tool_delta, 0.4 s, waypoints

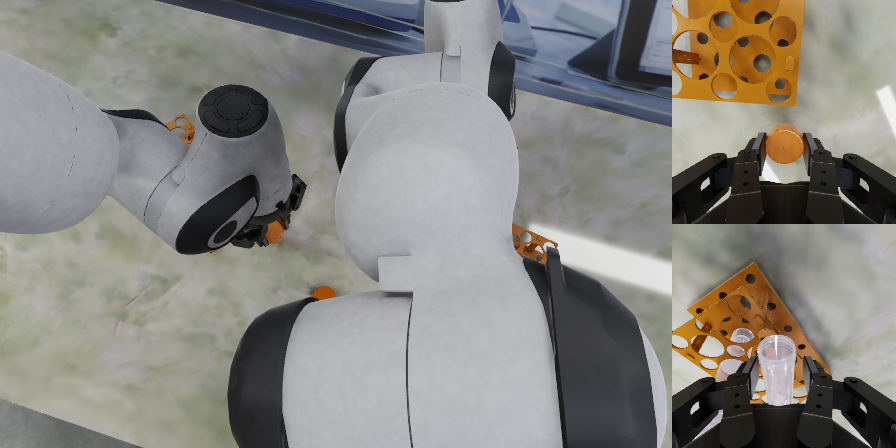R 204 789 344, 22 90 -38, 86 1 52, 40. L -97 828 325, 1 100 0, 74 -1 68, 32. Camera 872, 0 93 37, 100 0 0

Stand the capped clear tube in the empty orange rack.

R494499499498502499499 L500500500500500500468
